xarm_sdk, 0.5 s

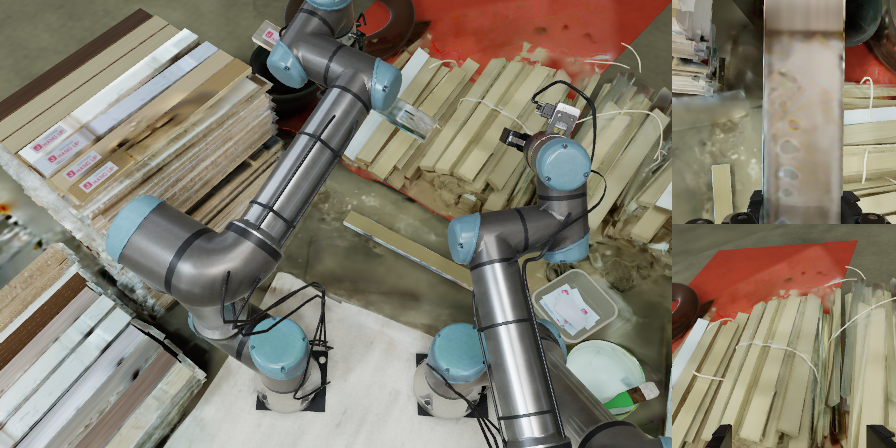R 344 -317 446, 70 -12 -70, -32 -94 -15, 88. L 500 63 462, 29 -8 -95, 79 -55 29, 51. Camera -472 22 1418, 54 4 -84, 4 -100 -2
right.set_servo_cartesian([344.3, -317.3, 446.0, -167.5, -44.2, -27.4])
right.set_gripper_position(850)
left.set_servo_cartesian([500.0, 62.7, 462.0, 163.2, -5.5, 56.7])
left.set_gripper_position(499)

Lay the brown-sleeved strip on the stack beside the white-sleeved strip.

left.set_servo_cartesian([494.6, 116.7, 517.5, 161.4, -7.8, 56.9])
left.set_gripper_position(114)
